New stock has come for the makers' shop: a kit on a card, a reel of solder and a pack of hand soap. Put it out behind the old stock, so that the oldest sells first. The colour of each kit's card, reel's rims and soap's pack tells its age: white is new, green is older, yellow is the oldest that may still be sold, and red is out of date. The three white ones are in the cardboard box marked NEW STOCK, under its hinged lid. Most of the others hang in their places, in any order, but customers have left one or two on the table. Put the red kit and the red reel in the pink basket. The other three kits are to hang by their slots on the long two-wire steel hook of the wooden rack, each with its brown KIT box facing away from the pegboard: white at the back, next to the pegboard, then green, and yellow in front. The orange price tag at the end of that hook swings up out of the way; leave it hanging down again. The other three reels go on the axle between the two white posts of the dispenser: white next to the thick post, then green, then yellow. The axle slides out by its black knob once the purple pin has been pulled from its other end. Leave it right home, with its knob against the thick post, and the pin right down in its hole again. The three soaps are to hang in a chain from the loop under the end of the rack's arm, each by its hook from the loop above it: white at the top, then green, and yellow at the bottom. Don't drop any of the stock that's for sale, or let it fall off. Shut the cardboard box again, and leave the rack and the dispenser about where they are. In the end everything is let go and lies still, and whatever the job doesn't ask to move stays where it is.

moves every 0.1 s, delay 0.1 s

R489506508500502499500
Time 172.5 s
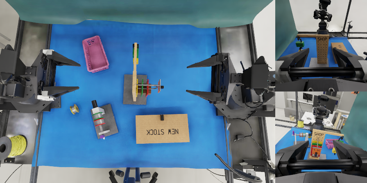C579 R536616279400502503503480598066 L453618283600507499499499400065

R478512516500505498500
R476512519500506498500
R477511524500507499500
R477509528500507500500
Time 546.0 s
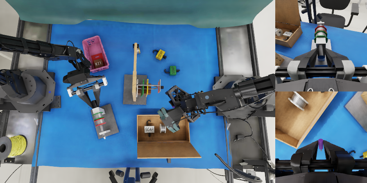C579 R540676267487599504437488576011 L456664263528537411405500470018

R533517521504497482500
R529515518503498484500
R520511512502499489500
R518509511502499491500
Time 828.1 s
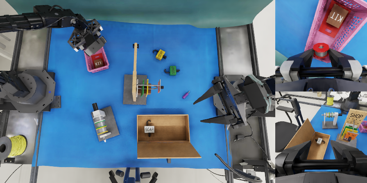C579 R545626255412538471469500595053 L446678338507600503425507434037

R497518498502499495500
R497517497502499495500
R497517498502500494500
R497518499502500494500
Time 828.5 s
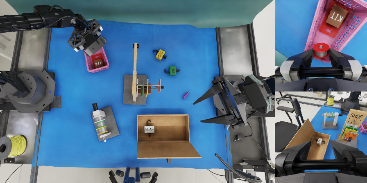C579 R545626255413538470468500595053 L446678338507600502425507434037

R496518498503500494500
R496517498502500495500
R497518498502500495500
R497517498502499495500
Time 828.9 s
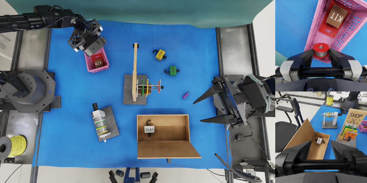C579 R545626255412539471469500595053 L445678338507600502425507434037

R497517498502499495500
R497517498502500495500 L500500500500500500514
R496517499502500494500 L500500500500500500506
R497517498503500495500
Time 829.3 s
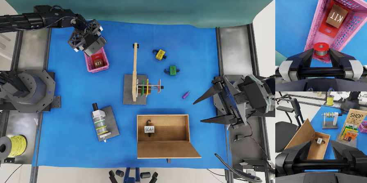C579 R545626255413539470468500595053 L445678338507600502425507434045

R497517498502500495500
R497517498502500495500
R497517497502499495500
R497517498502499495500
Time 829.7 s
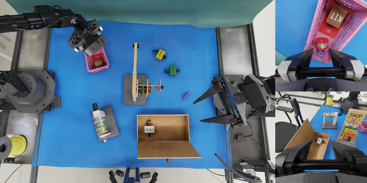C579 R545626255412539471469501595053 L445678338507600502425507434043

R497517498503499495500
R496517498502500495500
R496517499502500495500
R497517498502500494500
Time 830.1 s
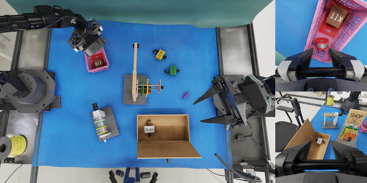C579 R545626255413538470468500595053 L445678338507600502425507434043

R497518499502500494500
R497517499502500495500
R496517498502500495500
R496517499503500495500
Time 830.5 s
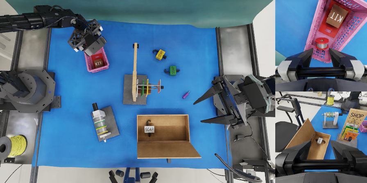C579 R545626255413539470468501595053 L445678338507600502425507434043

R496517498503500495500
R497518498502500494500
R497517498502500495500
R497517498502499495500
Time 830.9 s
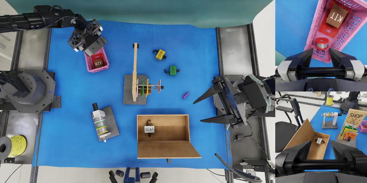C579 R545626255412539471469500595053 L445678338507600502425507434043

R497518497502499494500
R497518498502500494500
R496517499502500495500
R496517498502500495500
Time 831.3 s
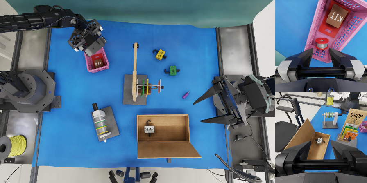C579 R545626255413539470468500595053 L445678338507600502425507434043

R496517498502500495500
R497517498503500495500
R496518498503500494500
R497518497503499494500
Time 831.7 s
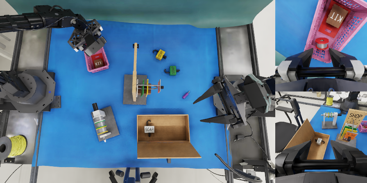C579 R545626255412538471469500595053 L445678338507600502425507434043

R497517497502499495500
R497517497502499495500
R496517498502500495500
R497517498502500495500
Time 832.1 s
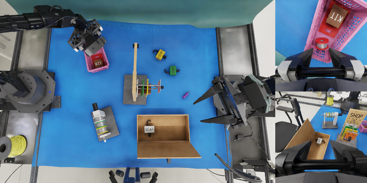C579 R545626255413539471468500595053 L445678338507600502425507434043

R497517498502499495500
R497518498502499494500
R497517498502500494500
R496517499502500495500
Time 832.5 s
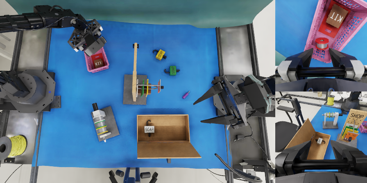C579 R545626255413539470468500595053 L445678338507600502425507434043

R496517498502500495500
R496517498502500495500
R497517498502500495500
R497517498503500495500
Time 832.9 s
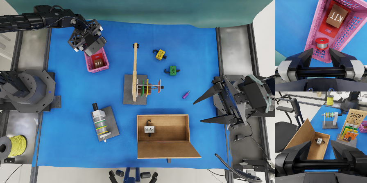C579 R545626255412538471468500595053 L445678338507600502425507434043

R497517498503499495500
R497517497503499495500
R497517497502499494500
R497517498502500494500
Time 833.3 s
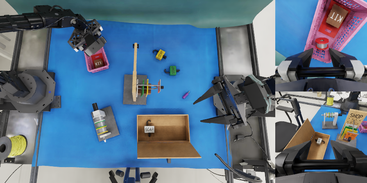C579 R545626255413539471468500595053 L445678338507600502425507434043

R496517499502500495500
R496517498502500495500
R496517498502500495500
R497517498502500495500
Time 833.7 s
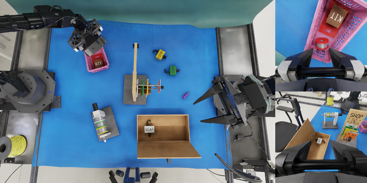C579 R545626255413539471468500595053 L445678338507600502425507434043

R497517498502500494500
R497517498502499494500
R497517497502499495500
R496517498502500495500
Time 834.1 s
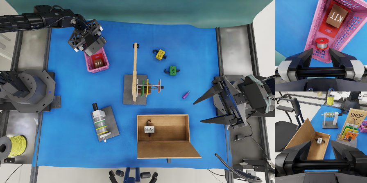C579 R546626255413539470468500595053 L445678338507600502425507434043

R496517499502500495500
R496517499502500495500
R496517498502500495500
R496517499503500495500
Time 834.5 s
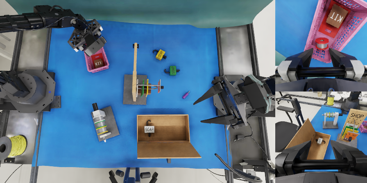C579 R545626255413538470468500595053 L445678338507600502425507434043

R497517499503500495500
R497518499502500494500
R497517498502500494500
R497517498502500494500
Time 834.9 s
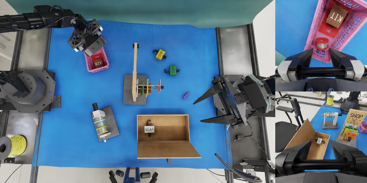C579 R545626255413539471468500595053 L445678338507600502425507434043

R497517498502499495500
R496516498502499495500
R496517499502500495500
R496516499502501495500
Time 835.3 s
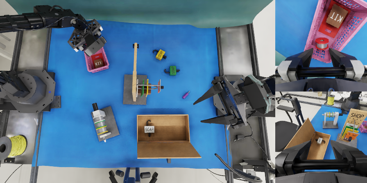C579 R546626255413539470467500595053 L445678338507600502425507434043

R496517499502501495500
R496517498502500495500
R497517497503499495500
R497517497502499495500
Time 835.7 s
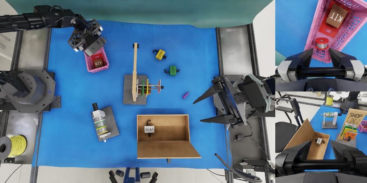C579 R545626255412539471469501595053 L445678338507600502425507434043

R497517497502499495500
R495529498507498488480 L499488500
R493541499512497482480 L499476499
R493548501515497478488 L502464494501498497500
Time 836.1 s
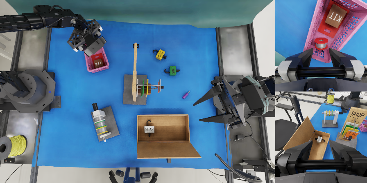C579 R545631255416547471466497594035 L444677337505600501425505434043

R494546502515497478500 L506457490501496494500
R495543503514497479500 L509464478500492491500
R496539504513497481500 L512472469499489488500
R497533504510498484500 L510481468498490489500
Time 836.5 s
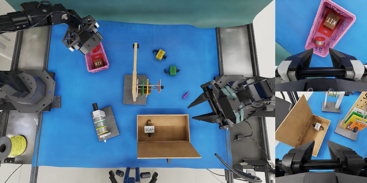C579 R544643256429567477462491592033 L446665331514599501431510428043

R499533504510497484500 L510484467498490488500
R500533506511496483500 L510484465497488487500
R500531506510497484500 L508486468497490489500
R501531507510497483500 L508485468497490488500
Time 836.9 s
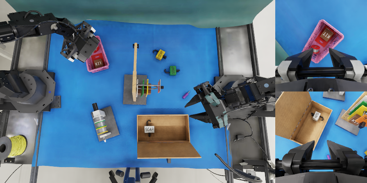C579 R545650258441579482457488589033 L449660319527596500443516420043

R502533508510497482500 L509484466496489487500
R502530508509497484500 L508485472497491488500
R503529510509497484500 L508484470497491487500
R505531512510496482500 L507482468495489486500
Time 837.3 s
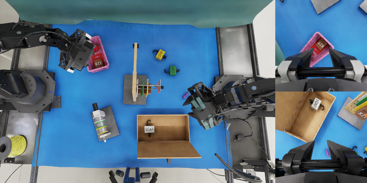C579 R545657260454588488452486586033 L451655309540592500456520412043

R505527510509496484500 L506485473496492488500
R506528512509496483500 L505484472495493487500
R506530513510495481500 L504481471494491484500
R506526511508496484500 L503485477496493488500
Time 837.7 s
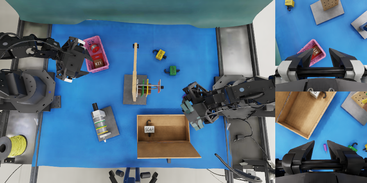C579 R547664264471595496445487582033 L452649298555584500470520407043

R508526513508496483500 L502484476495494487500
R509529517509495481500 L500482476493492485500
R511531521510494478500 L499477474491492481500
R513530521510494477500 L498477475491494481500
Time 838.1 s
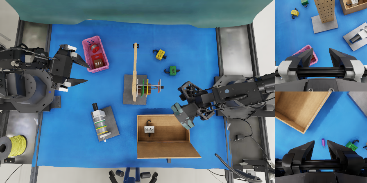C579 R549670269488599504438490578033 L452642289569572499482516403043

R510523515507496483500 L499484485494496487500
R511521514506496484500 L498486490495496489500
R510520515506496484500 L498487493494496490500
R511520515506496484500 L498486493494496489500
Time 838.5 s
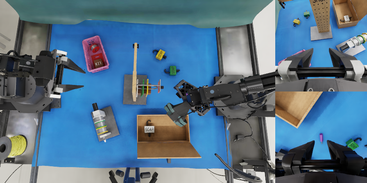C579 R551675273504599510433495574033 L450636284580560497489510401043

R510517512505497487500 L499490495496497492500
R508512507503498491500 L500491496497498493500
R507510504502499494500 L499493497497498494500
R506509503501499495500 L499492498497498494500
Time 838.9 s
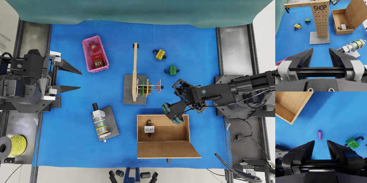C579 R552677276510599514432497573033 L449633283585552497493505400043

R505509502501499495500 L499492498496498494500
R505509502501499495500 L500492498496498494500
R506509502501499495500 L500493497496498494500
R506509502501499495500 L501495498498499496500
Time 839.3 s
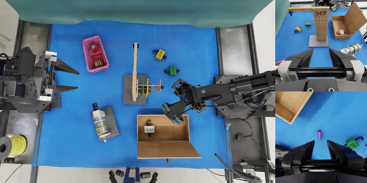C579 R552677276510599514431497572033 L448630282589546497496499400043

R506509502501499495500 L501498499
R506509502501500496500 L502500500
R506509502501500495500 L502500501
R506509502501500496500 L503500501
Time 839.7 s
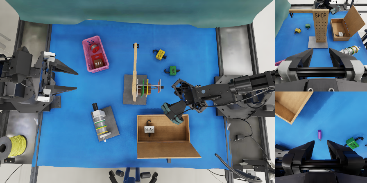C579 R552677276510599514431497572033 L448630282590544496496499400043

R506509502501500496500 L503500501
R506509502501500495500 L503500500
R507509502501499495500 L502500501
R506509502501500495500 L502500500
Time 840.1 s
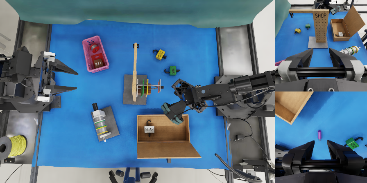C579 R552677276510599514431497572033 L448630282590544496496499400043

R507509502501500495500 L503500500
R507509502501500495500 L503500500
R506509502501499496500 L503500500
R506509502501500495500 L503501500
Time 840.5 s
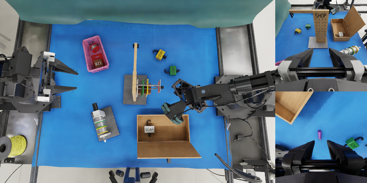C579 R552677276510599514431497572033 L448629282590544496496499400043

R506509502501500495500 L503500500
R507509502501500495500 L503501500
R506509502501499496500 L503501500
R506509502501500496500 L502500500
R507509502501500495500 L502500500
R507509502501500495500 L503501500
R507509502501500495500 L503501500
R507509502501499495500 L503501500
R507509502501500495500 L503501500
R507509502501500495500 L503501500
R507509502501500495500
R506509502501500496500
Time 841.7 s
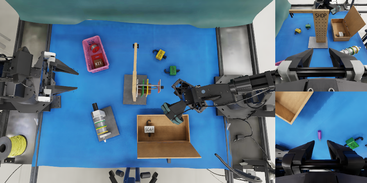C579 R552677276510599514431497572033 L448630282590544497496499400043

R510513503501500495500
R511515503501500496500
R513516504501500496500 L500498501
R513514503501499496500
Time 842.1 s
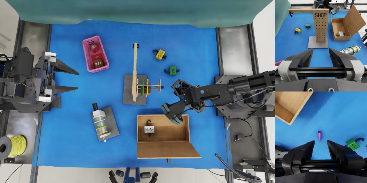C579 R552679276511598514431498572033 L448630282589545496496499400043

R511511503501500496500 L500498500
R510509502501500496500 L500498500
R506503501501500496500
R502498500501500496500 L500497500
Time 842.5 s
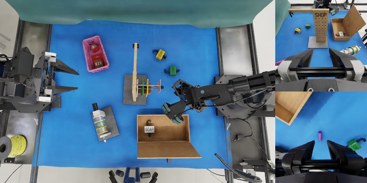C579 R553680276511598514431498572033 L448630282589545497496499400043

R502498500501500496500 L500499500
L500498501
R503503500 L500498501
R502504500 L500498501
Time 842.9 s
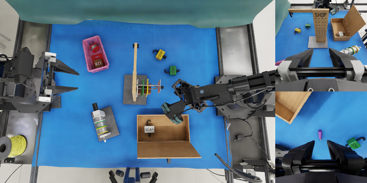C579 R553678276513598514431499572033 L448630281589545496496499400043

R503504500 L500498501
R502504500 L500498501
R502504500
R502504500 L500498501
R502503500
R502503501 L500498501
R502503500 L500498501
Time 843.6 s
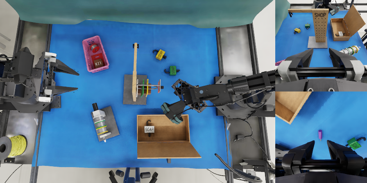C579 R553678276513598514431499572033 L448630281589545496496499400043

R502502500
R502502500 L500498501
R502503501 L500498501
R502503500
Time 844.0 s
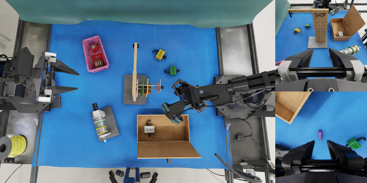C579 R553678276513598514431499572033 L448630281589545496496499400043

R502502500 L500498501
R502502500 L500498501
R502502500 L500498501
R502503500
R502502500 L500498501
R502502500 L500498501
R502502500
R502502500
R502502501
R501502500
R501502500
R501502500
hold
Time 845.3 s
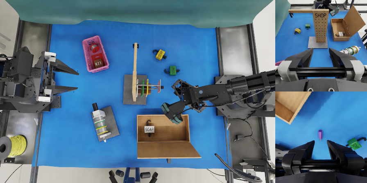C579 R553679276514598514431499572033 L448630282590544496496499400043

hold
R504509501
R507516502500500498500
R509521502
R509521503
R507514503
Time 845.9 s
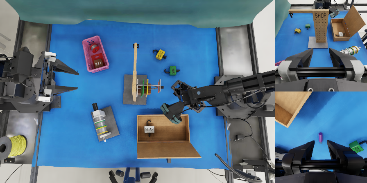C579 R554684276514598514431500572033 L448630282590544496496499400043

R507513503
R507512503
R507512503
R507511503
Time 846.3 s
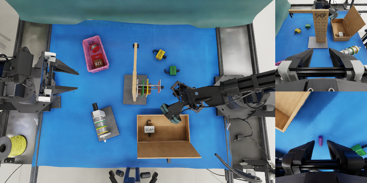C579 R554687277514598514430500572033 L448630282590544496496499400043

R507511503
R507511503
R508509503
R507506503
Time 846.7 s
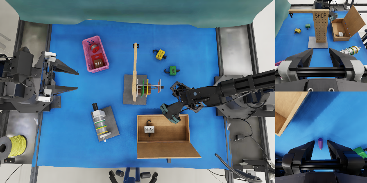C579 R554690277514598514430500572033 L448630282590544496496499400043

R507504502
R506502502500501500500
R504501502
R504501502
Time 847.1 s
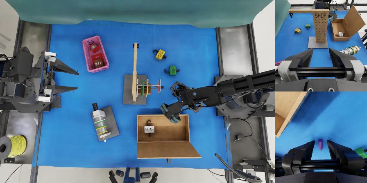C579 R554690277514598514431500572033 L448630282590544496496499400043

R504501502
R504501502
R504501502
R504501502
R504500502
R504501502
R504501501
R504501502
R504501502
R504500502
R504501502
R504501502
R504501502
R504501501
R504501501
R504500501
R504501501
R505501501
R504501501
R504500501
R504500501
R504500502
R504500501
R504500501
R507501503
R509502504
R509502504
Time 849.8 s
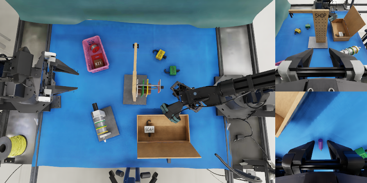C579 R555691278514598514431500572033 L448630282590544496496499400043

R507501503
R505501502
R503501501
R501501501
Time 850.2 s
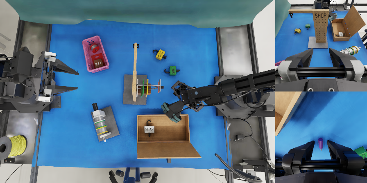C579 R555691278513598514431499572033 L448630282590544496496499400043

hold
R502501501
R502501501
R502501501
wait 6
R501501501500500500492
R501501501500500500492
R502501500500499499484
R502501500500499499484
R502501499500499500487
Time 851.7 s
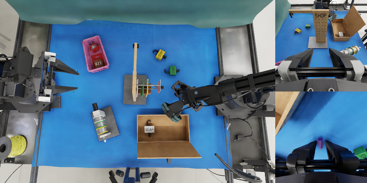C579 R555691278514598514431499572014 L448630282590544496496499400043

R501501499500500500491
R502501499500500500492
R502501498500500500492
R501501499500500500495
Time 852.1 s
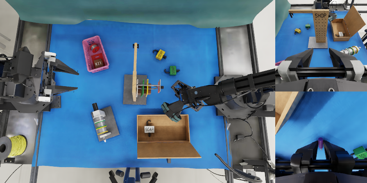C579 R555691278514598514431499572011 L448630282590544496496499400043

R502501499
R501501499
R501501498
R501501498
R501501498
R501501499
R501501499
R501501499
hold
R497487496500500502491
R493473493500500503491
R482469485500501508491
R470472477499501513491
R466477474499501515491
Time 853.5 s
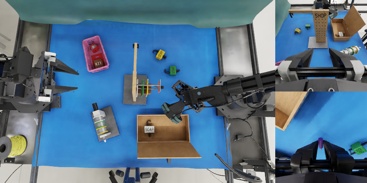C579 R552684275509599514433495574011 L448630282590544496496499400043

R466477473497501515491
R465476473496501516491
R465476473495502516491
R464476472493502516491
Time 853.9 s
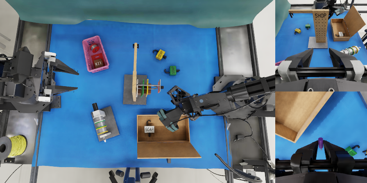C579 R542678267494599512436487576011 L448630282590544496496499400043

R463475471492502517491
R466476474492502515491
R465477474490502515491
R462477473488501516491
